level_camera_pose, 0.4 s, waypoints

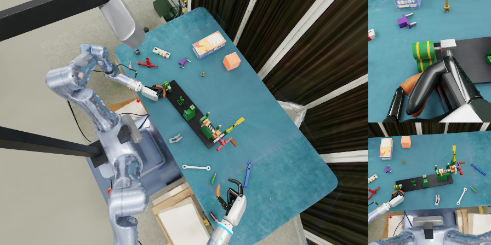R 157 750 -64, -41 0 91, 91 0 41, 38, tips -38 91 118, -59 124 141, -43 77 79, -57 76 66, -73 78 56. L -121 1028 461, 62 58 53, 58 12 -81, 0, tips 9 99 108, 34 109 136, 30 83 80, 44 81 69, 59 84 56. Camera 1051, 0 97 24, 100 0 0
R539687234459500591591500541038t500500500i500500500m500500500r500500500l500500500 L470757365562558553558512419000t500500500i500500500m500500500r500500500l500500500

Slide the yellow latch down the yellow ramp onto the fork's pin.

R539688234459500591591500541042 L471757367561558553558512419000
